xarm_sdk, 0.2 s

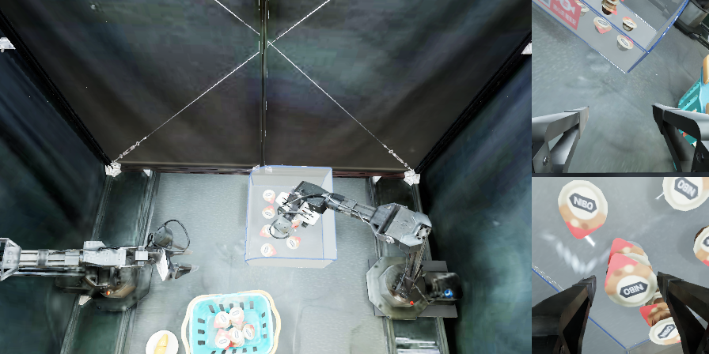R 218 -123 56, -7 4 -100, 57 82 -1, 58. L 49 215 115, 15 -83 -53, -79 -43 44, 62. Camera -221 -13 1238, 46 0 -89, 3 -100 1
right.set_servo_cartesian([218.4, -122.7, 56.3, -179.6, -4.6, 145.3])
right.set_gripper_position(791)
left.set_servo_cartesian([48.8, 214.6, 114.8, 140.8, -46.4, -31.2])
left.set_gripper_position(850)

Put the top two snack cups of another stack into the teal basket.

right.set_servo_cartesian([215.6, -117.7, 40.8, -179.8, -4.8, 145.9])
right.set_gripper_position(785)
left.set_servo_cartesian([48.9, 214.4, 114.9, 140.9, -46.5, -31.3])
